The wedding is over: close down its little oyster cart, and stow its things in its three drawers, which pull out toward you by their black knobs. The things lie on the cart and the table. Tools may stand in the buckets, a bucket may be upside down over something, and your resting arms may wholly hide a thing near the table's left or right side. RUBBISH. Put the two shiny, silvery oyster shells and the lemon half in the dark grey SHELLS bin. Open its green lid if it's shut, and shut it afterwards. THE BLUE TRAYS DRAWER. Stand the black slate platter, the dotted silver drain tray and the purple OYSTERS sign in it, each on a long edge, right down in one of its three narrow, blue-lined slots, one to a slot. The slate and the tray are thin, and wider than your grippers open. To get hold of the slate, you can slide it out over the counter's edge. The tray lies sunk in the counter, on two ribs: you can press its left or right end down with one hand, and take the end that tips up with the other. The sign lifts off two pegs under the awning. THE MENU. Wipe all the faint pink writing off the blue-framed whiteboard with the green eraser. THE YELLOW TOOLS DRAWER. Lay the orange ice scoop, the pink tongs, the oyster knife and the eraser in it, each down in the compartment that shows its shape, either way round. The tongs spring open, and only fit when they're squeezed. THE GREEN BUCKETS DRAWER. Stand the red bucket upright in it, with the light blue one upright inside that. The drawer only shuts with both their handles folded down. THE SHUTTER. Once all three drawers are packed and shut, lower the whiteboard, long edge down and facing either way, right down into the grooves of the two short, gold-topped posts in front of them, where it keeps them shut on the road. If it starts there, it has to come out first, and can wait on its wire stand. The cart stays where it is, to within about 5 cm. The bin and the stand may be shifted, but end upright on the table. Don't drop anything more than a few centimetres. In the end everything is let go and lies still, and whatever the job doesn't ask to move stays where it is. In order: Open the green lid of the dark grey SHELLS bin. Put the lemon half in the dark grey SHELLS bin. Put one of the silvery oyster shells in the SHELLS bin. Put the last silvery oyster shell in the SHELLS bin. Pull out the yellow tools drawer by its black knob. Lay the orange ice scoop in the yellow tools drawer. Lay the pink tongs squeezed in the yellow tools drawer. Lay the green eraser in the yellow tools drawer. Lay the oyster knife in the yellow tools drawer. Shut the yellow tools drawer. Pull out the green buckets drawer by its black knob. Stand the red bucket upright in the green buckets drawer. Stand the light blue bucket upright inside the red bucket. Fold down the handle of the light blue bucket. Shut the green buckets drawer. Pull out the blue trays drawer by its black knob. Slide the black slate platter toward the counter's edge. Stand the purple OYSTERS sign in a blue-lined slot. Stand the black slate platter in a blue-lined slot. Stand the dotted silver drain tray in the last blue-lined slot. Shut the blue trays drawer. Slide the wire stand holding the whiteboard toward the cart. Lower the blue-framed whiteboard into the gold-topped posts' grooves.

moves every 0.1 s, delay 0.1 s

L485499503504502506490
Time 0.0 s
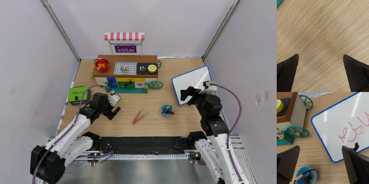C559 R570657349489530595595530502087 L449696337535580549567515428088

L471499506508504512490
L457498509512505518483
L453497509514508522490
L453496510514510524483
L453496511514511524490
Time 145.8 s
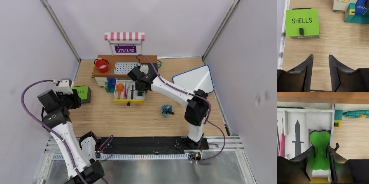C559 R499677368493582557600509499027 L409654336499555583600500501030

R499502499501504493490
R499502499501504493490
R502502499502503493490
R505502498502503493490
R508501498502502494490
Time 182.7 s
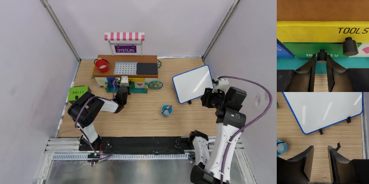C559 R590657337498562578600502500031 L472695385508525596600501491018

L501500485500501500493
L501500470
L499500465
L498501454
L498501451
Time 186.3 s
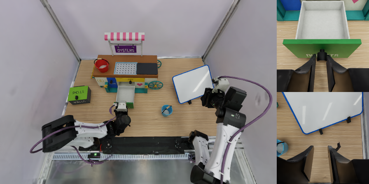C559 R590657337498562578600502500031 L472694341509525596600501490026

L497504501
L495506501499499504500
L495506501499499504500
L495505501499499504500
L493491491499497502500
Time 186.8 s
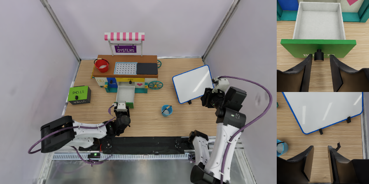C559 R590657337498562578600502500031 L472694340510525596599498490034

L492476481499495499500
L487459491499490492500
L482448506501484486500
L470454522500478486500
L465461529498477488500
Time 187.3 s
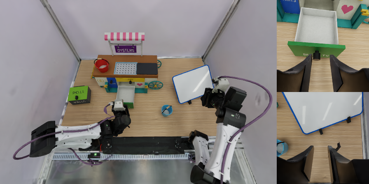C559 R590657337498562578600502500031 L472682338508525596599487495034

L467462532498478487500
L472459533499480484500
L476460535499482482500
L478463536499483481500
L480467538498483481500
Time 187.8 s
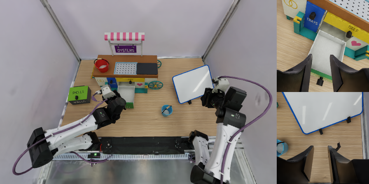C559 R590657337498562578600502500031 L460667352484527595592469524034

L481470539498484481500
L482471540498484481500
L481471540499484480500
L482471540499484480500
L482472539499484479500
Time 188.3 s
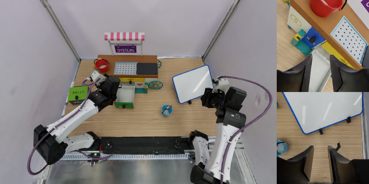C559 R590657337498562578600502500031 L451655369468533589574450545034

L482473538499484479500
L481474536499483479500
L481476533499483479500
L482477532499483479500
L482477529498483479500
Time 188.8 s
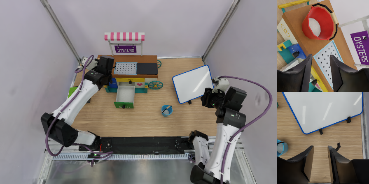C559 R590657337498562578600502500031 L443642387458543580545434560034

L482477527498482479500
L482478525498482479500
L481480522498482479500
L486490510497487485500
L491498500496492490500
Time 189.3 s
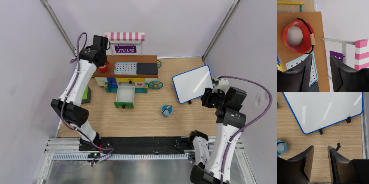C559 R590657337498562578600502500031 L438632400454552572516425564034

L496505491496497496500
L497501493498498498500
L498498497
L498497498
L498496499
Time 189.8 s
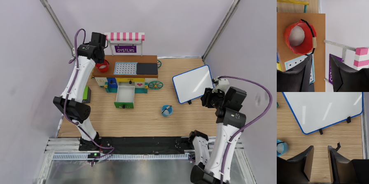C559 R590657337498562578600502500031 L436634399453558567508427568034

L499495500
L499495500
L500495500
L500497500
L500498500
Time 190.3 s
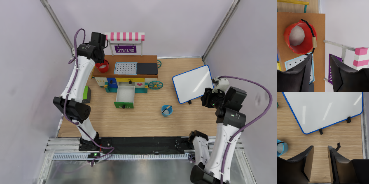C559 R590657337498562578600502500031 L436633399453558567508427568034

L499498500
L499498500
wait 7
L496507504
L493513507501498500500
L491519509
L493517507
L494514506
L496510505
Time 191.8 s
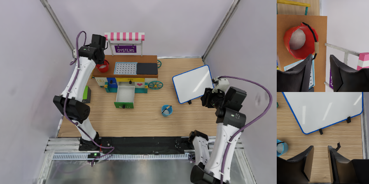C559 R590657337498562578600502500031 L434638401452557566507427568034

L496512504
L496510503
L497510503
L498509502
L497511502
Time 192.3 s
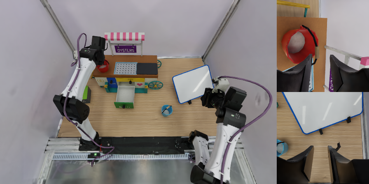C559 R590657337498562578600502500031 L433640403451556567505426567034

L497513502
L498510501
L499507500
L501504499
L500505498
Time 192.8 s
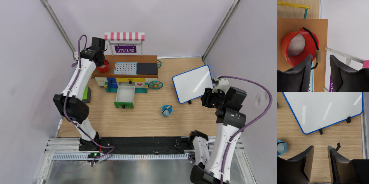C559 R590657337498562578600502500031 L432642404451556567505425566034

L500505497498502501500
L500505497498502501500
L500505498
L500503499
hold
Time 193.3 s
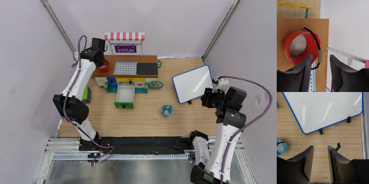C559 R590657337498562578600502500031 L432643404452557567506426567034

hold
hold
L500500500500500500493
L500500500500500500493
L500500500500500500486
